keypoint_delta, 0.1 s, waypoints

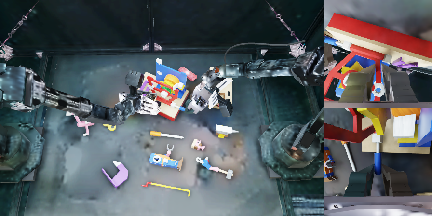R 100 916 457, -41 89 -21, 41 38 83, 12. L -22 894 507, 52 49 69, -85 31 42, 9. Camera 961, 1 89 45, 100 -1 0

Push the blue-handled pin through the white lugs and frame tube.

R493500504505504509496495489 L500499500508495500492501507
